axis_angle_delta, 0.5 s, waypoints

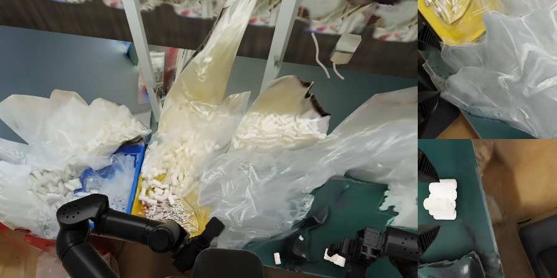R 198 -435 88, 0 0 -100, 39 92 0, 56. L 218 31 96, 24 -27 -93, -67 -74 4, 54. Camera 22 35 1252, 49 1 -87, 2 -100 0

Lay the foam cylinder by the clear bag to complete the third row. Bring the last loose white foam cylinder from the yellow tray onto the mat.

right position: 0.0 0.0 0.0; rotation: -0.02 -0.97 0.25 0.1; gripper: 5.6
left position: 1.1 15.0 -1.5; rotation: 0.21 0.18 0.96 23.6; gripper: 5.6
